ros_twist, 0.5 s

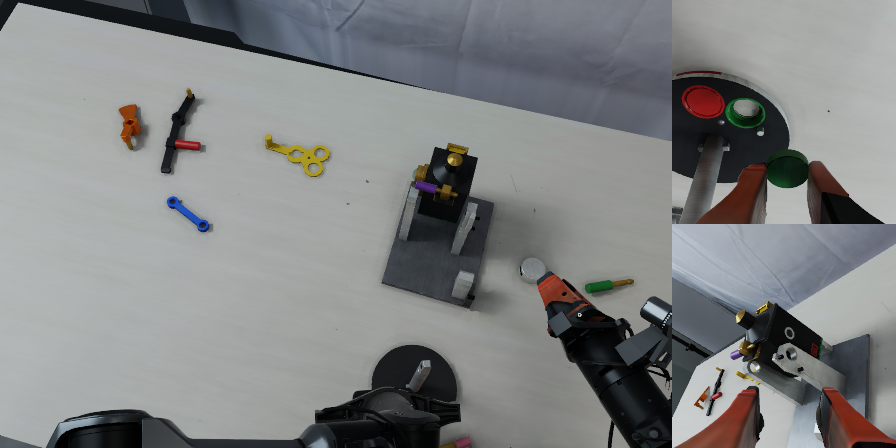R 375 -221 181, 80 53 -26, 17 -64 -75, 32. L 214 -51 73, 32 13 -94, -31 95 3, 22. Camera 68 -32 895, 41 10 -91, 25 -97 0

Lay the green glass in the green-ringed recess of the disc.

right_twist: {linear: {x: 0.000, y: 0.000, z: 0.000}, angular: {x: 0.00, y: 0.00, z: 0.00}}
right_gripper: {position: 0.032}
left_twist: {linear: {x: 0.005, y: -0.031, z: -0.021}, angular: {x: -0.03, y: -0.03, z: 0.01}}
left_gripper: {position: 0.000}
